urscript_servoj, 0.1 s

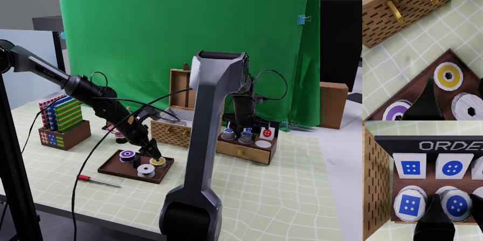R joints -1 117 -85 -5 34 9, 502 -327 76, 46 -7 -88, -14 -99 0, 43. L joints -51 115 -73 23 20 -31, 330 -66 60, 45 -36 -82, -63 -78 -1, 63. Camera -370 -413 490, 87 31 -39, 34 -94 0
servoj([-0.0196, 2.0489, -1.4891, -0.0822, 0.6010, 0.1604]) # right
rq_move(145) # right
servoj([-0.8984, 2.0085, -1.2713, 0.4001, 0.3522, -0.5385]) # left
rq_move(94) # left

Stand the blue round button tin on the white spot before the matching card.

servoj([-0.0206, 2.0471, -1.4907, -0.0772, 0.6039, 0.1568]) # right
rq_move(108) # right
servoj([-0.8818, 2.0948, -1.2922, 0.4620, 0.2812, -0.6063]) # left
rq_move(92) # left
